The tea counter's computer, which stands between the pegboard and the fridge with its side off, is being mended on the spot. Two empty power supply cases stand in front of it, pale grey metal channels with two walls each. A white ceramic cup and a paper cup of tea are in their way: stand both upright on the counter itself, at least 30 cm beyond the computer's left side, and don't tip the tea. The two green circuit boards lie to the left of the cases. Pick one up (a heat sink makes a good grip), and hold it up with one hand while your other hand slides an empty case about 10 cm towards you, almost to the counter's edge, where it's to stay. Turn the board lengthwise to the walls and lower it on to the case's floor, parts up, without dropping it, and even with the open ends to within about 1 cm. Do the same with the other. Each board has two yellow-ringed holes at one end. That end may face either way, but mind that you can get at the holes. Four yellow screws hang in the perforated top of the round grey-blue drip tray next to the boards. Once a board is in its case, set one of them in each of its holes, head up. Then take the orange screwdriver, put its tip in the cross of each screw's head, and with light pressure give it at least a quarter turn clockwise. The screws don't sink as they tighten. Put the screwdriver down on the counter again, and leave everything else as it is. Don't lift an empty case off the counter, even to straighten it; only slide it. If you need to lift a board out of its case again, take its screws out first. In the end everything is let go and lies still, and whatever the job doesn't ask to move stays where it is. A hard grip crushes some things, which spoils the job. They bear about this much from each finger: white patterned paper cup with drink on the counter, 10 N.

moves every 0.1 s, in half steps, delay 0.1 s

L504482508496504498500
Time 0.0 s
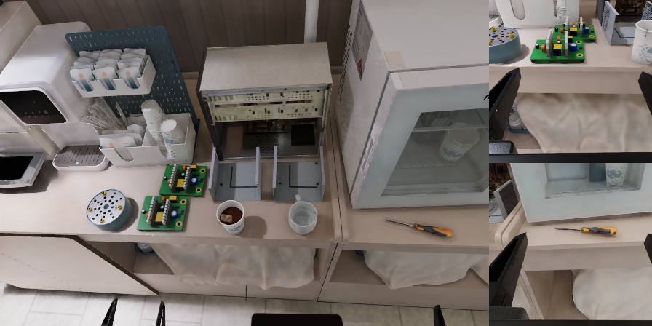C555 R592676278506495600599508494101 L426677285504500600600504496101

L511466517490508497500
L522440531484514495500
L528426543480516493500
L528436541484514495500
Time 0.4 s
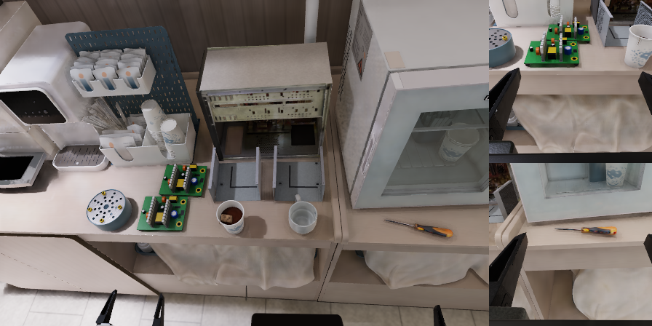C555 R592676278506495600599508494101 L429668290511510599599500489101

L522456533488510499500
L513474525492504498500
L515478523492504498500
L513484519494502500500
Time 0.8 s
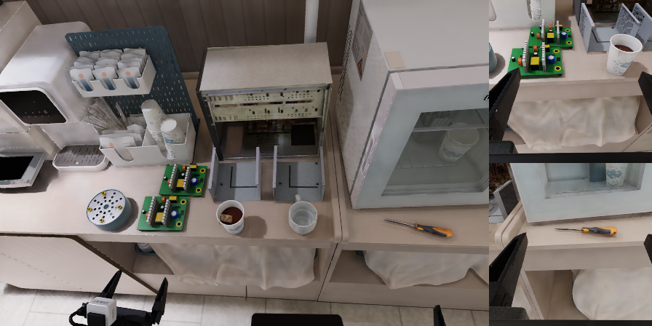C555 R592676278506495600599508494101 L433662295517515597599498483101

L515488513
L527486517494508498500
L535480522494512498500
L552472543488516501500
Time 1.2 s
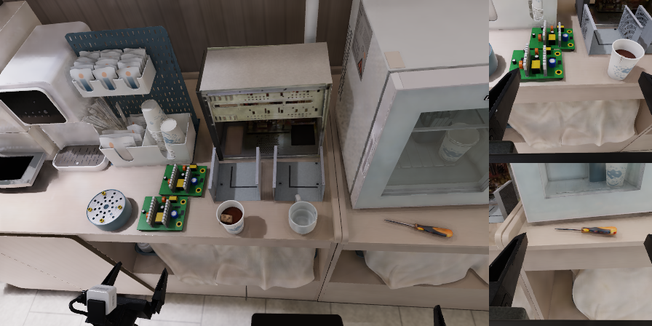C555 R592676278506495600599508494101 L434659299517519597598497483101

L555470559484512501500
L557474561486512501500
L555482551488512501500
L573488560486512501500
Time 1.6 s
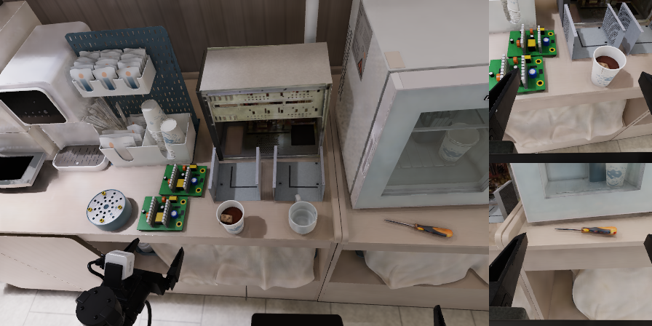C555 R592676278506495600599508494101 L444654309524527593597496476101

L594490573484514503500
L616506576482516507500
L624514576482516507500
L635530563482516507500
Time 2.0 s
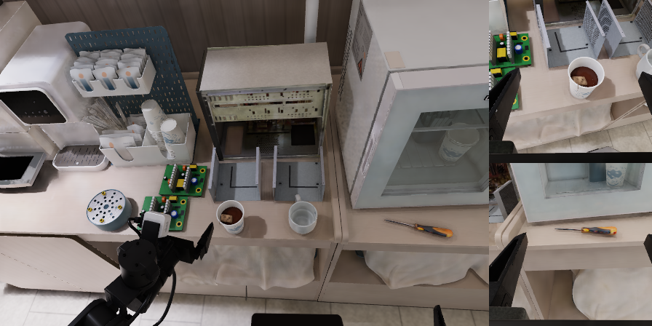C555 R592676278506495600599508494101 L461654323531537587595495469101

L637540555484514507500
L640552541486516509500
L638556533488514509500
L635566519488514509500
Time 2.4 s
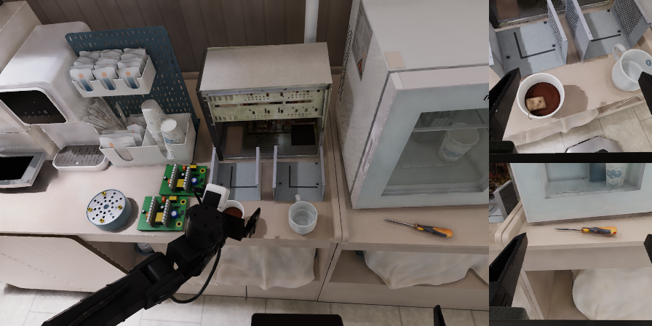C555 R592676278506495600599508494101 L489663335537549579592496460101

L635574509491514510500
L624574500493512510500
L614570494492510508500
L584550494494508504500
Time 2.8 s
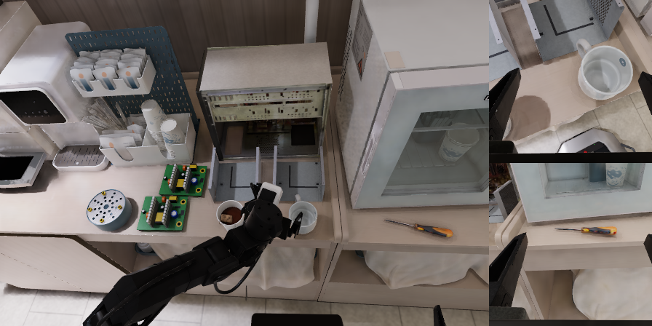C555 R592676278506495600599508494101 L512677337539556573589499454101

L560534495496506504500
L530516495
L516500495
L506498496
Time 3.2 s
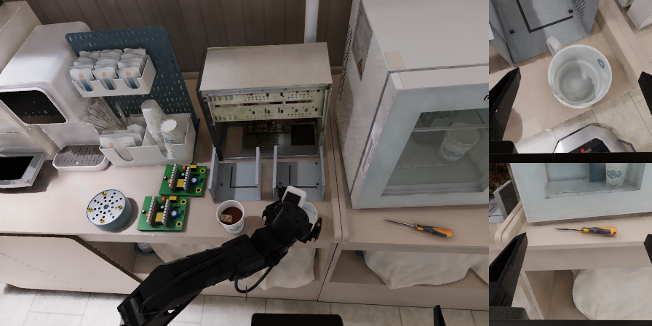C555 R592676278506495600599508494101 L519682337539558571588500452101

L506498496
L504498494
L504498494
L504500496
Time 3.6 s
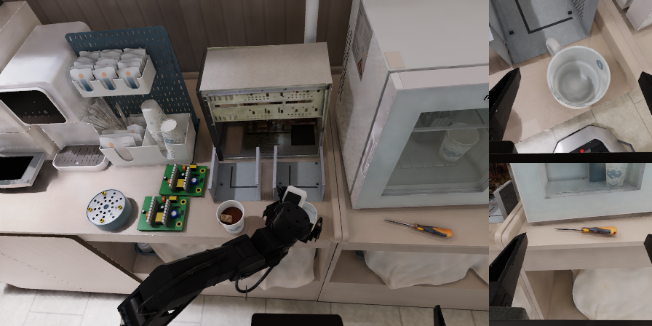C555 R592676278506495600599508494101 L520681336539558572588500452101

hold
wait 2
L504512506
L507528512
L511554517
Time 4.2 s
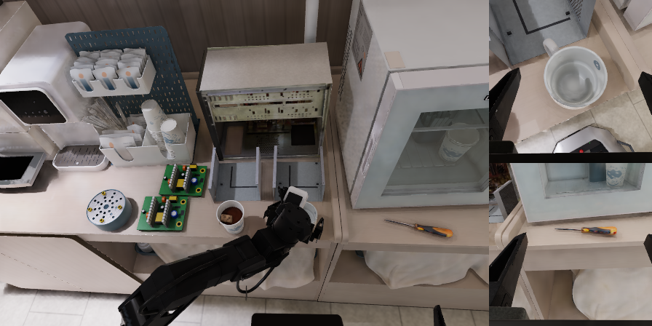C555 R592676278506495600599508494101 L521682337540556572587499451101

L509572522
L507578518498500502494
L503572516500500502494
L499556510500500502488
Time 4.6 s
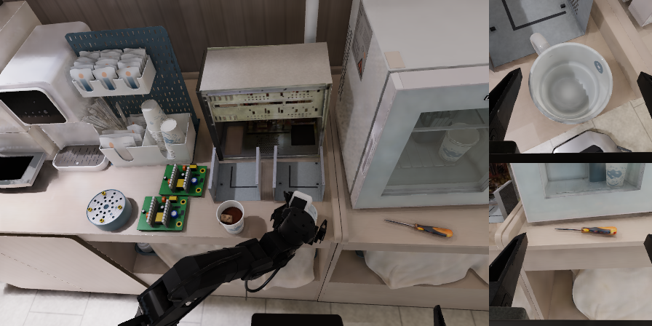C555 R592676278506495600599508494101 L524692339541556572587499451097

L496544504498500502488
L496524502498500502492
L496512502
L498506500498502500488
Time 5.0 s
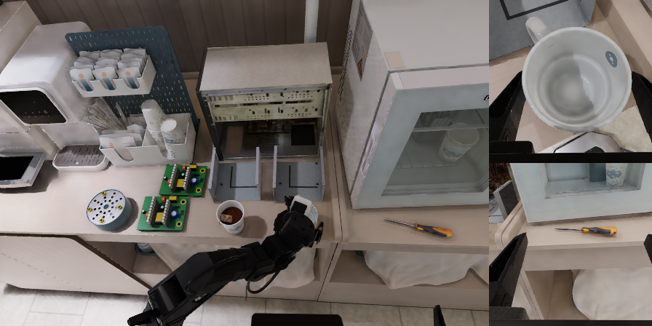C555 R592676278506495600599508494101 L524699340540556572587500451084

L498506502498502500494
L498506500500500500488
L496504502500500502488
L498506500500500502488
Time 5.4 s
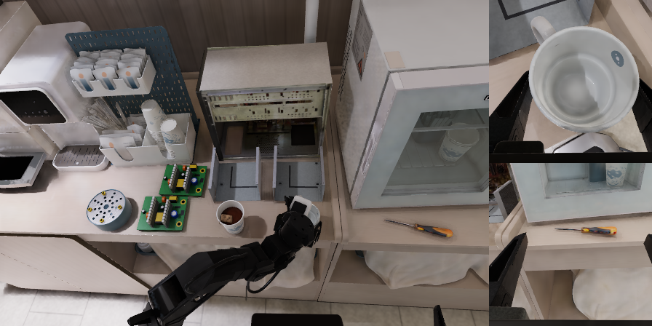C555 R592676278506495600599508494101 L524699340541556572587499451075

L498504500500500500494
L498504500498500500494
L496504500498500502494
L496504502500500502504
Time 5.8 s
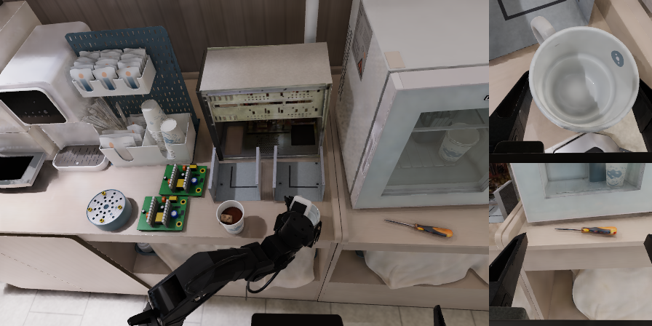C555 R592676278506495600599508494101 L524699340541556572587499451075

L498504500
L498504500
hold
hold
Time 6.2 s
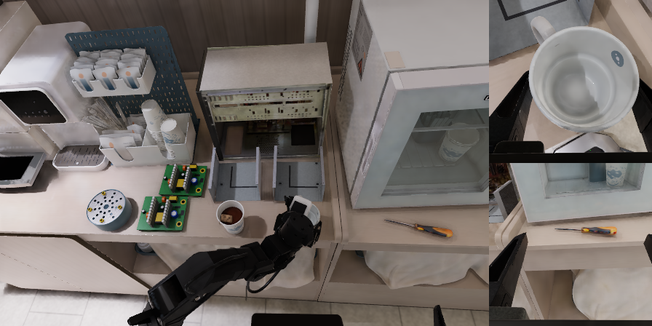C555 R592676278506495600599508494101 L524699340541556572587499451075

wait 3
L498482500
L498464500
L470430496500494500500
L448402493502490496500
L424378494506484492500
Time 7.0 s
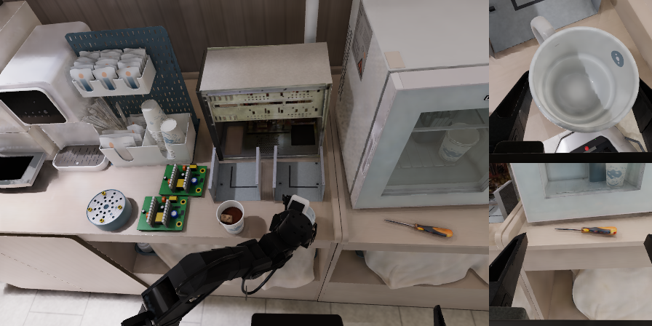C555 R592676278506495600599508494101 L519697339536562570588503452075

L416368494509482488500
L405382491507482490500
L401390489507482490500
L392402495508480492500
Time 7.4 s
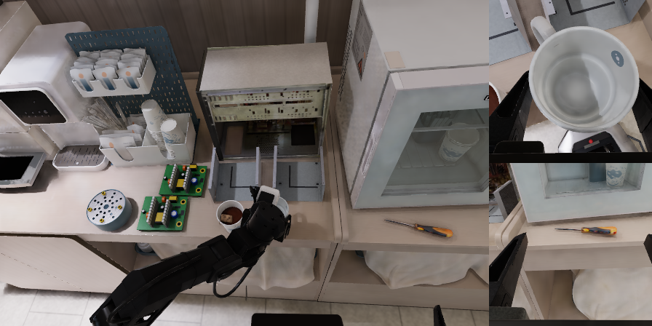C555 R592676278506495600599508494101 L501679337528561574593503462075

L386412500508478492500
L380426506508476492500
L378432506508476492500
L376440508508476494500
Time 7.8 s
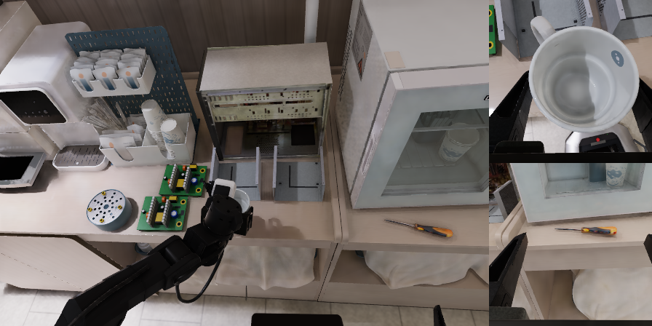C555 R592676278506495600599508494101 L477669337517561577597502477075

L376442508510478494500
L374452512510476494500
L371458514510474494500
L371466518510476496500
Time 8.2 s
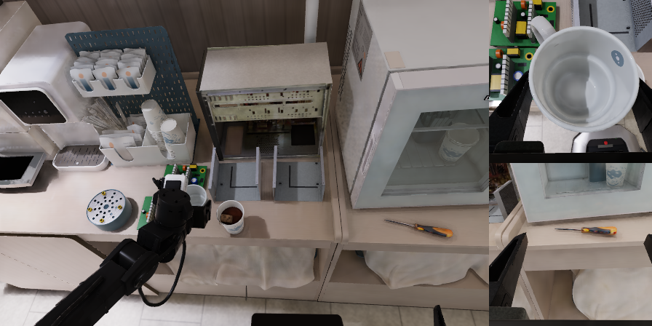C555 R592676278506495600599508494101 L449664339504561579600502494075

L369470519510476496500
L369472521510474496500
L367470521512472497500
L369470523512474499500
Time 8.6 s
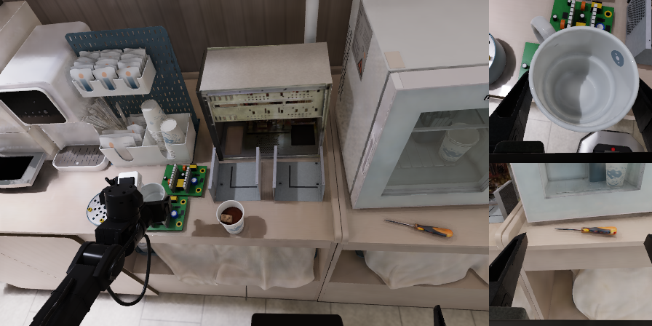C555 R592676278506495600599508494101 L424663342492561579599501510075

L369476525510474500500
L369482529510474500500
L369488531510476501500
L371496532510478503500
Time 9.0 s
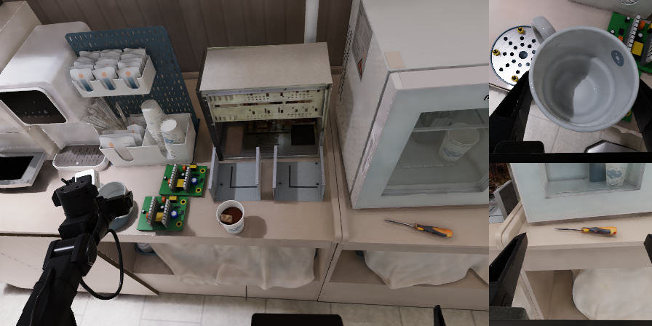C555 R592676278506495600599508494101 L399665345479561576596500526075

L374500534510476503500
L376506538510476503500
L378510540510478503500
L382522544510480505500
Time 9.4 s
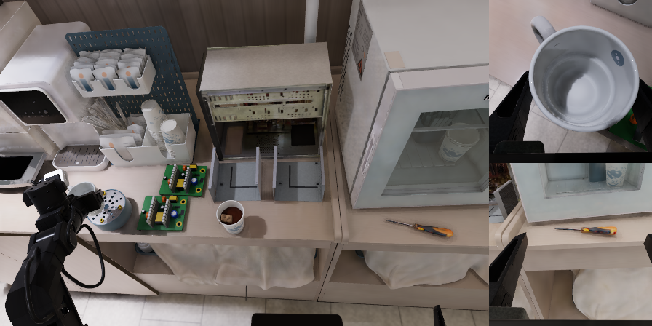C555 R592676278506495600599508494101 L377671350469561572592500540075

L388532546510482505500
L396542547508482506500
L400548549508482504500
L408548551508484506500
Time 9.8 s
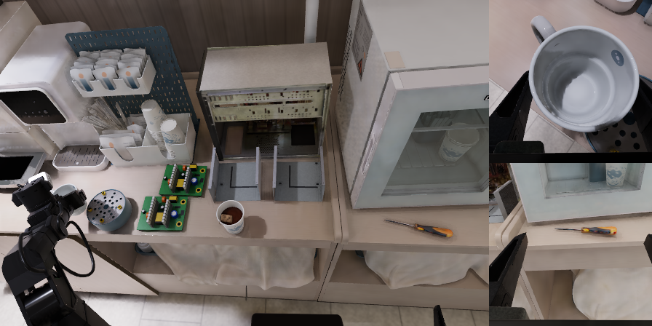C555 R592676278506495600599508494101 L357684357459561568586500551075

L410548549508486506500
L442542537508490506500
L467536524510494505500
L489516517510500505500
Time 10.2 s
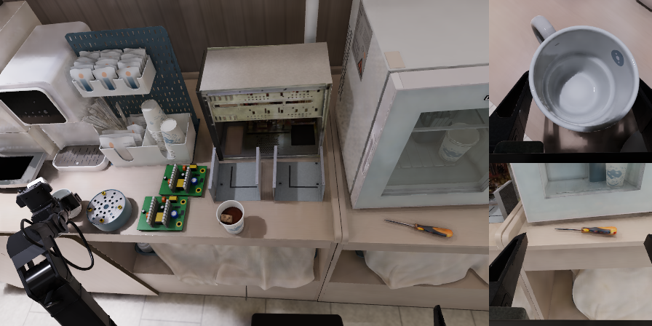C555 R592676278506495600599508494101 L342699363452559565581500559075

L499510510506502504500
L502506506
L504504504
L504504504
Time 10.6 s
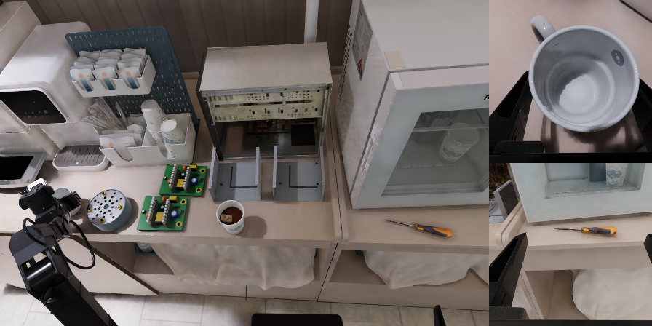C555 R592676278506495600599508494101 L341699364451556567581500559075

L504504504
L504504504
L504504504
L502504504
L502504502
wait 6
L500502500500500500527
L500502500500500500527
L498490502502500502517
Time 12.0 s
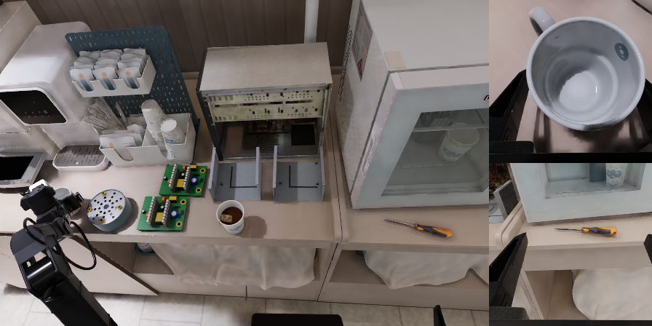C555 R592676278506495600599508494101 L341702363452559565581500559091

L496472506506500504500
L496472506506500504500
L498480504
L498490502
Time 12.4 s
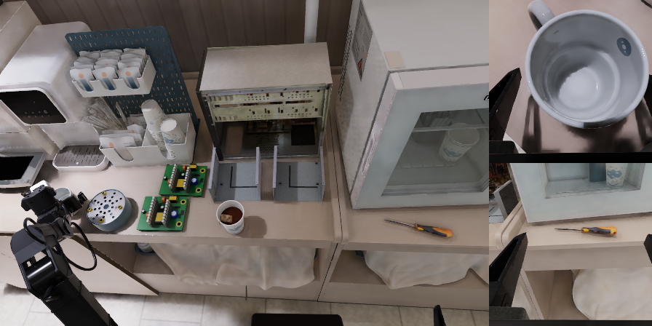C555 R592676278506495600599508494101 L341701363452558566581500559100

L504478496
L508462492
L517424479
L527400471
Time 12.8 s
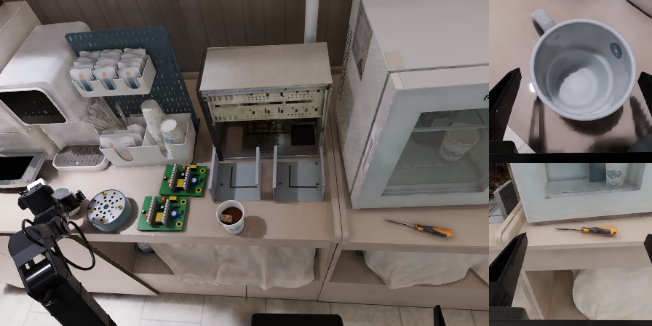C555 R592676278506495600599508494101 L343697362452558566581500559100

L569410469502512502500
L605434471502524502500
L637478471498534500500
L647498475496536498500
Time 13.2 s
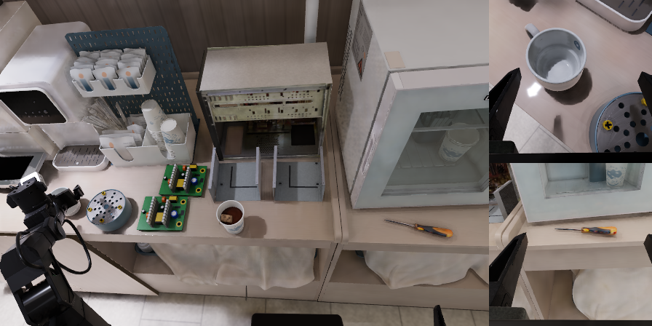C555 R592676278506495600599508494101 L356680357458556572586500551100

L649504475496536498500
L649500477500538500500
L649498477500538500500
L649500475498538498500
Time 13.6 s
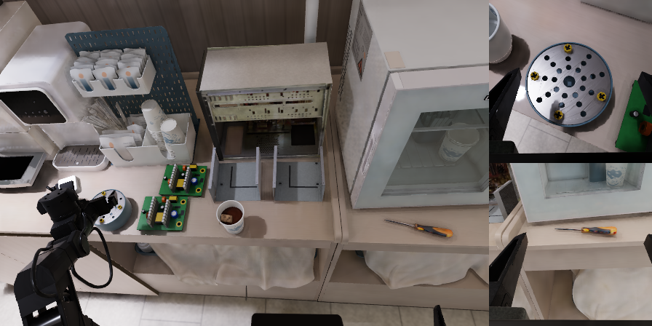C555 R592676278506495600599508494101 L388680352479557580597500525100

L649498475498538500500
L649498475498538500500
L649500475498538500500
L649500475498538500500
